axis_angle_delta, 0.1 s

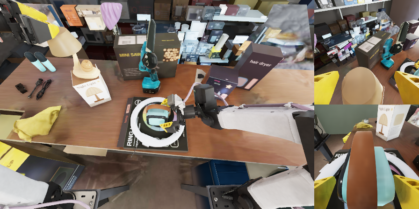R 301 -43 99, 7 94 -32, 100 -7 -1, 93. L 479 318 382, 66 -67 -33, -72 -69 -3, 93. Camera 63 -7 548, 54 -2 -84, -2 -100 1

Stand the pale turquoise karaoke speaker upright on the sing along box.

right position: 0.3 -0.4 -0.4; rotation: -0.52 0.08 -0.85 1.8; gripper: 9.4
left position: 0.4 -0.1 0.9; rotation: -0.04 -0.95 -0.32 1.6; gripper: 9.4
